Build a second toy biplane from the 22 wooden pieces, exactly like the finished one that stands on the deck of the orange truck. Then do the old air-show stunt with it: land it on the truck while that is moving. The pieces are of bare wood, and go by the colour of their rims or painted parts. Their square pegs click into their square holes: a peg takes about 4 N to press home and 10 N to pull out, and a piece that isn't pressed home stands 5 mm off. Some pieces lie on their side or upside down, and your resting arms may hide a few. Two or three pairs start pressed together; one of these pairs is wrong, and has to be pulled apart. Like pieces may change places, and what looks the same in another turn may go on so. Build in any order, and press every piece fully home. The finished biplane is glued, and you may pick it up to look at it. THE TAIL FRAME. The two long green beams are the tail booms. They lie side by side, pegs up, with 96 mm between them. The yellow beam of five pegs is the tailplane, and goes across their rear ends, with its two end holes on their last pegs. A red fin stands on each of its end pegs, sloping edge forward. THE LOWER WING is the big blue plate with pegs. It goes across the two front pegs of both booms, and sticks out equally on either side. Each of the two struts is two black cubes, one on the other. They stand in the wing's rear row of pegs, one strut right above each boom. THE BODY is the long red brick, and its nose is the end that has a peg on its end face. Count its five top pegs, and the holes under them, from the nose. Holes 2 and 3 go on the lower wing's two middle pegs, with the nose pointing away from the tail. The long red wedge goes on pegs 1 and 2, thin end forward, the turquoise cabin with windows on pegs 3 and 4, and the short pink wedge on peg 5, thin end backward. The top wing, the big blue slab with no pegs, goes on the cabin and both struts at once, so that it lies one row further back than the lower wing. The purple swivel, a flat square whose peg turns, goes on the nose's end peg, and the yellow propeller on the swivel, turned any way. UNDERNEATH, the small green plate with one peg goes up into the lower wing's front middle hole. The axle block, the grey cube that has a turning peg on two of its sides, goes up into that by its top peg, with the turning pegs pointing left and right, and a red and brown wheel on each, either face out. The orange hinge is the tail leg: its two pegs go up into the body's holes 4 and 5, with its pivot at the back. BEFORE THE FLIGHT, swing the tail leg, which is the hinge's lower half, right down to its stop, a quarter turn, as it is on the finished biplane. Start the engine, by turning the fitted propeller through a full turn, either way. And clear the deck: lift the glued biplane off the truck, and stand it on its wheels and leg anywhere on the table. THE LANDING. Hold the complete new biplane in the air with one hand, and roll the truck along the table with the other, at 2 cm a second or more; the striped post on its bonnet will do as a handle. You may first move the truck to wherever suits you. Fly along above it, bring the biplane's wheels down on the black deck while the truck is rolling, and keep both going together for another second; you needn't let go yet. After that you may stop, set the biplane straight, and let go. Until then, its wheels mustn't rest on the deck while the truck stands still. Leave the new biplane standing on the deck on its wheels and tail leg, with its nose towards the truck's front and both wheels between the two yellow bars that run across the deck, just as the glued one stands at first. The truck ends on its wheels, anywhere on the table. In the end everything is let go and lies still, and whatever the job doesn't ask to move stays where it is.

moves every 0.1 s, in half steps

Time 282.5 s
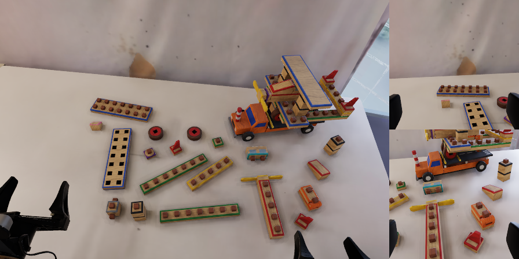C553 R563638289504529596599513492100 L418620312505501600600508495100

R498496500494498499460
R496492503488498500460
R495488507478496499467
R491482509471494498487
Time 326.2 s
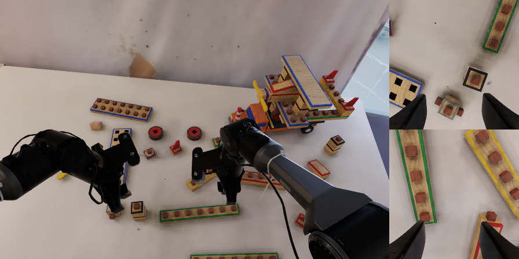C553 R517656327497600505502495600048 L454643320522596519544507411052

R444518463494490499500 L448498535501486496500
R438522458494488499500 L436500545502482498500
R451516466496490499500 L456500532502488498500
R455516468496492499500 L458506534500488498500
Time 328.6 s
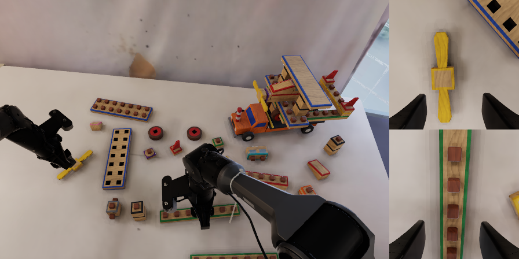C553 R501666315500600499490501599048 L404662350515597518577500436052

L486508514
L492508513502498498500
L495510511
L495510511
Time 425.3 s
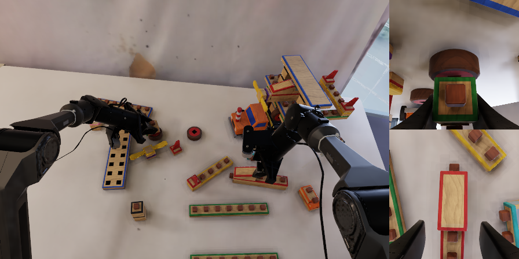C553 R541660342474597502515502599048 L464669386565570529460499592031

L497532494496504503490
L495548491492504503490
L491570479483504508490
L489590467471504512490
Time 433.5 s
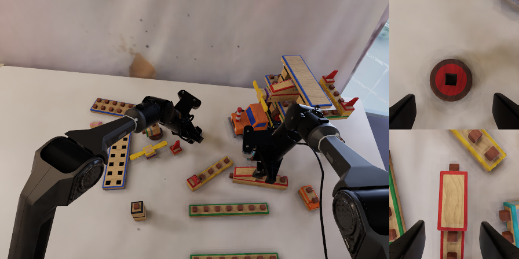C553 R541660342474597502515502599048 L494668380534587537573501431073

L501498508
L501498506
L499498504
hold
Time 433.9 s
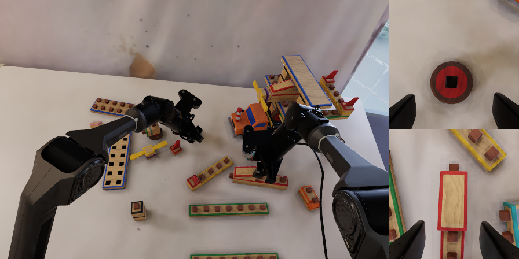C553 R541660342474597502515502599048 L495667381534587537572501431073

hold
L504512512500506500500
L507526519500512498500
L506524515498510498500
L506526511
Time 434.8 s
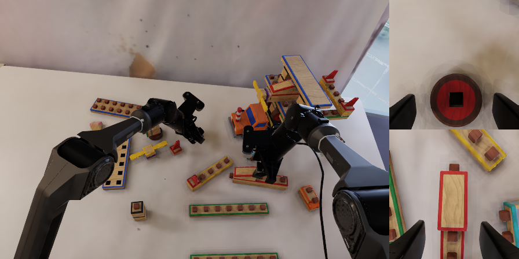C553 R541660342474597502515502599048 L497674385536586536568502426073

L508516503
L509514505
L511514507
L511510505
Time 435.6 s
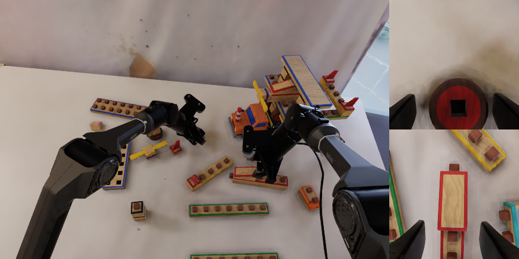C553 R541660342474597502515502599048 L498678387536586536568502426073

L506498497
L504498497
hold
hold
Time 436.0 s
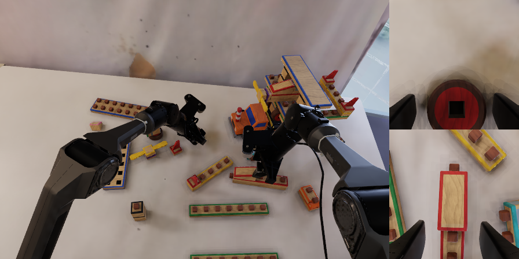C553 R541660342474597502515502599048 L498678387536586536568502427073

hold
L500500500500500500460
L500500500500500500460
L500500500500500500460
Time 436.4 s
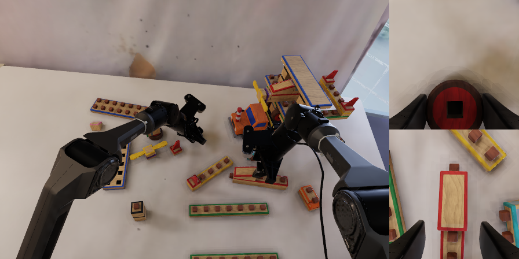C553 R541660342474597502515502599048 L498678387536586536568502427051

L500500498500500500460
L498480498500500500460
L498460498500500500460
L503430504504500497490
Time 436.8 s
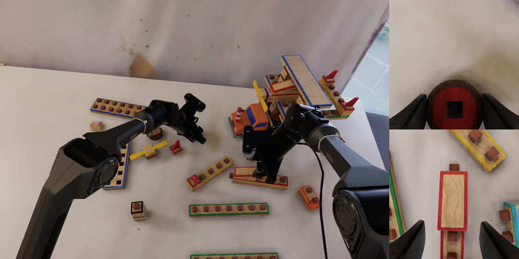C553 R541660342474597502515502599048 L499676386536586535569501427051

L506406511507502495490
L493386521515504494490
L475380526520508495490
L448402515516512500490
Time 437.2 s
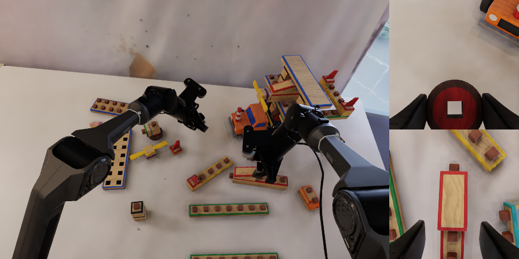C553 R541660342474597502515502599048 L499659389541582541567504426051

L424424508510512503490
L415448498505512505490
L413466486501514508490
L412472476499516508490
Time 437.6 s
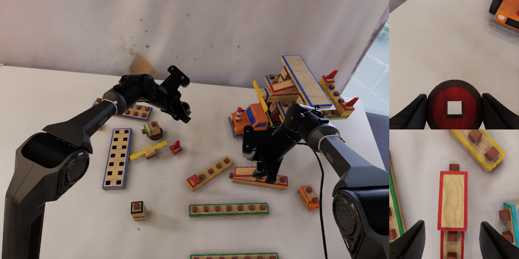C553 R541660342474597502515502599048 L487650389542581541562507422051

L416474473499518508490
L416480465499518506490
L418486459499518506490
L421490456499516504490
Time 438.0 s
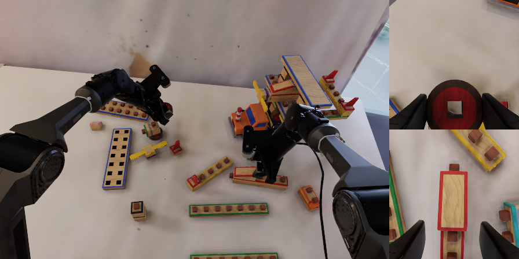C553 R541660342474597502515502599048 L476647385543582538556509418051

L437508456495514505490
L454522460490510503490
L469530464488508504490
L475528467488506504490
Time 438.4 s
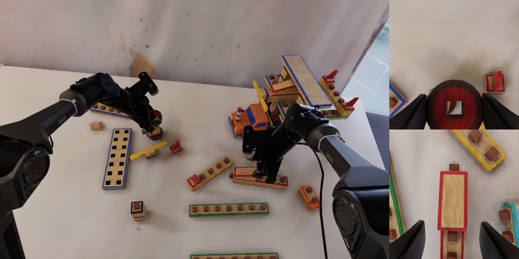C553 R541660342474597502515502599048 L467650379544584532551506414051

L482524474490504503490
L487520480492504501490
L490518483492502501490
L490516483492502501490
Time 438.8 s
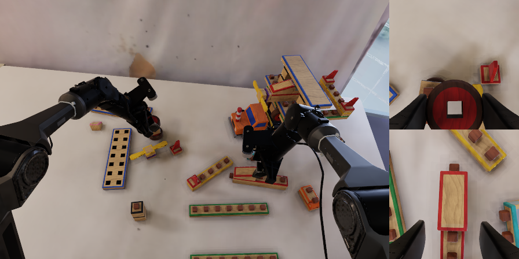C553 R541660342474597502515502599048 L466652377543585529550504414051

L490518483492502501490
L490520483492502501490
L490520485492502501490
L492514487494502501490
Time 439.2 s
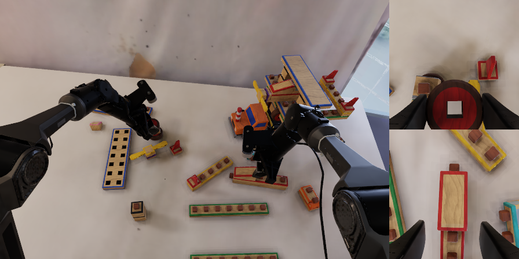C553 R541660342474597502515502599048 L465654375543586528550502414051

L493512491
L493510491
L493508493
L493508493
L493508493
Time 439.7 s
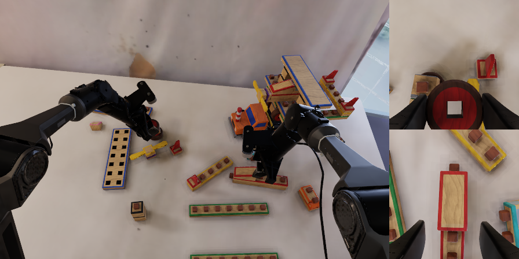C553 R541660342474597502515502599048 L465655375543586527550502414051

L493508495
L495504495
L499502496
L500502498
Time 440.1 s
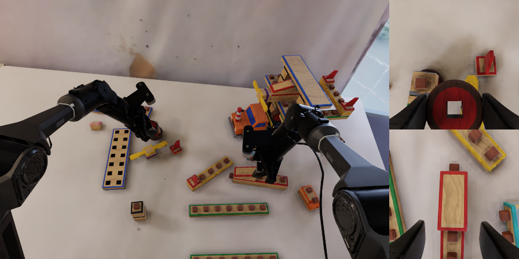C553 R541660342474597502515502599048 L464655374543586526550501413051

hold
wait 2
L502500516
L504500532
L504500544
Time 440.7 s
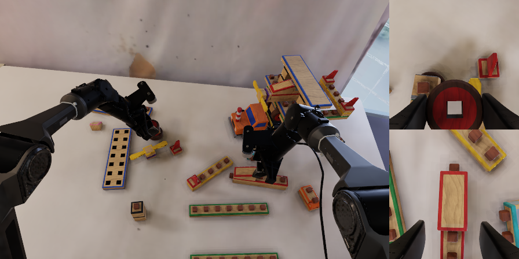C553 R541660342474597502515502599048 L465656377544586525549500413051

L502498546
L498498541
L497498535
L497496523
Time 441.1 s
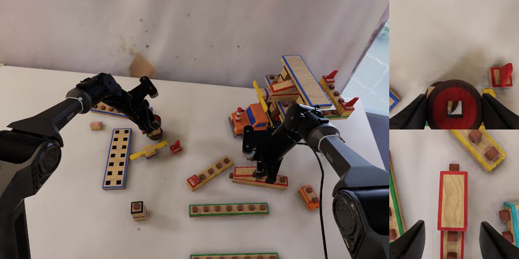C553 R541660342474597502515502599048 L466657382544586524549499413051

L496500517
L496502515
L496506517
L496508519
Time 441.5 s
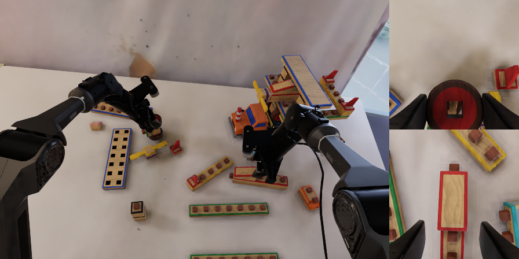C553 R541660342474597502515502599048 L466658384544586524549499413051

L497506521
L496502517
L495498511
L495494507
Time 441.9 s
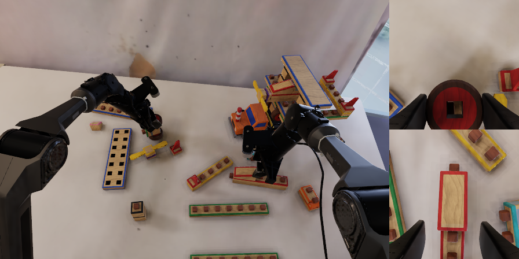C553 R541660342474597502515502599048 L466660385544586524549499413051

L495494507
L497492506
L497492506
L497494506
L499496504
hold
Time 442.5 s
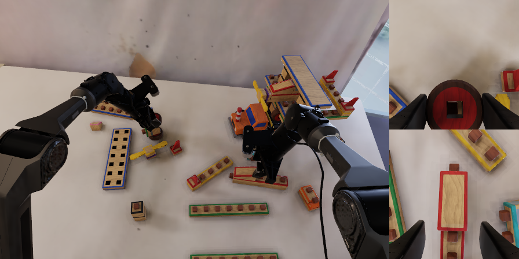C553 R541660342474597502515502599048 L466659386543587525549500413051

hold
hold
L496502501
L494504501502500502490
L496506501
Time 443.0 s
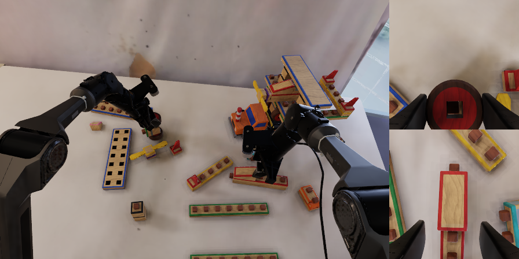C553 R541660342474597502515502599048 L465659386543587525550500413051

L498508500
L498506500
L500504500
L500504500
L500504500
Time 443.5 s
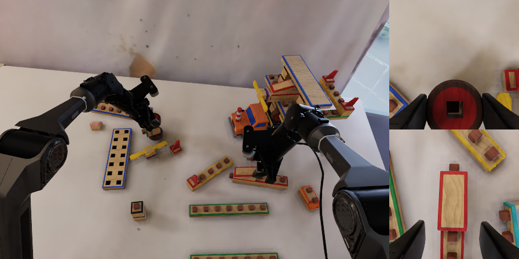C553 R541660342474597502515502599048 L465660386543587525550500413051

L500504502
hold
hold
hold
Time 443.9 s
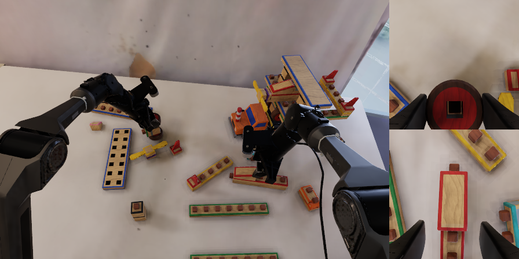C553 R541660342474597502515502599048 L465660386543587526550501413051

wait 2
L501500496
L501498494498500498490
L501498496
L502496500
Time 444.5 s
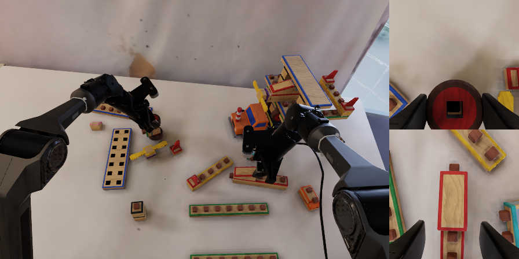C553 R541660342474597502515502599048 L465661386542587526550501413051

L502494500
L504494499
L504494499
L502494500
L502496500
L502496500
L502496500
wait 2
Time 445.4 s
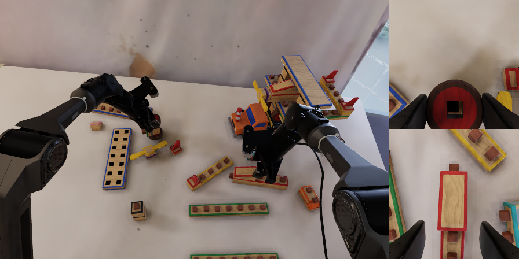C553 R541660342474597502515502599048 L465661386543587525550501413051

hold
hold
L498498502
L498498502502498502490
hold
L498502502
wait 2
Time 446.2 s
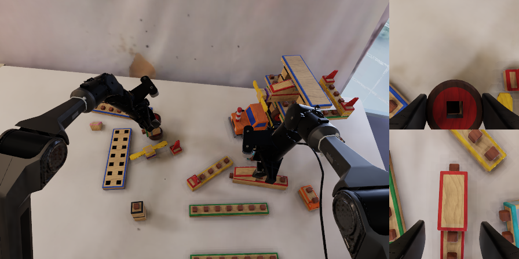C553 R541660342474597502515502599048 L465660386543587526550501413051

hold
hold
hold
hold
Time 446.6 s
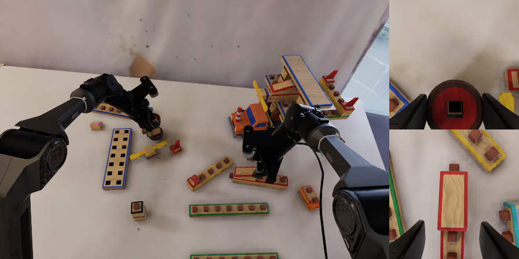C553 R540660342474597502515502599048 L465660386542587526551502414051

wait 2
L502500498498502500490
L503500495498504498490
L504502497
L504504497
L506506497
L506508497
L506510497
L506512497
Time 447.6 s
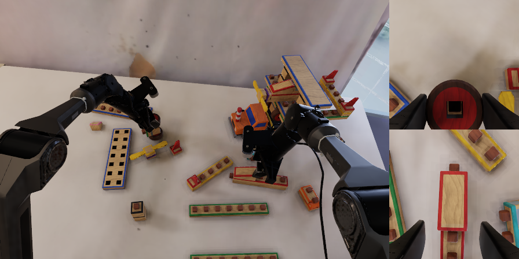C553 R540660342474597502515502599048 L465660386542587526550502413051

L506510497
L506510497
L504510497
L504512497
L504512497
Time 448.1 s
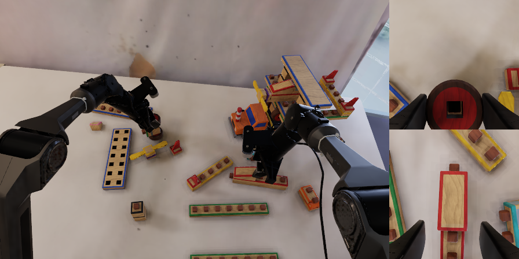C553 R540660342474597502515502599048 L465661386543587526549502413051

L504510497
L502506498
L502506500
L500506500
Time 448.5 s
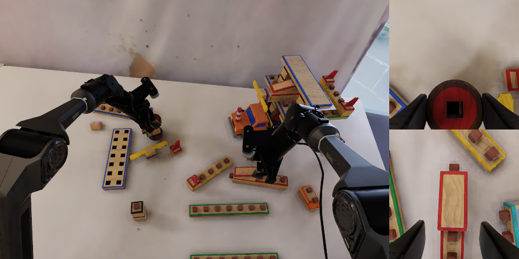C553 R540660342474597502515502599048 L465661386544586526549501413051

L500504498
L500504498
L500504500
L500504500
hold
hold
L500504498
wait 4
L500490498
L500478500
L498480500502498502490
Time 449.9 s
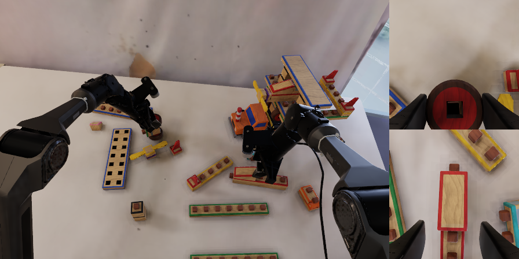C553 R540660342474597502515502599048 L466661386544586525549500413051

L496482501
L496486503
L496490501
L496488501
L496488503
L494488503
L494488503
L496488501
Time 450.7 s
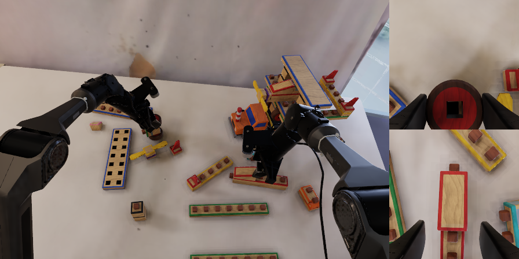C553 R540660342474597502515502599048 L465661386543587525550500413051

L496488501
L498490502
L499490504
L501490504
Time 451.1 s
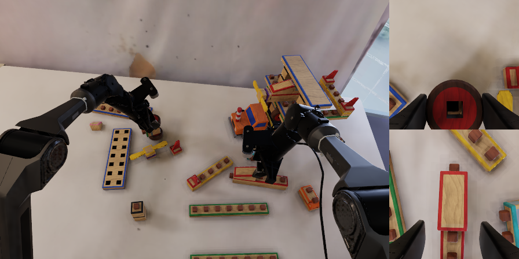C553 R540660342474597502515502599048 L465661386542587525550501413051

L501490504
L503492504
L503494504
L501496504
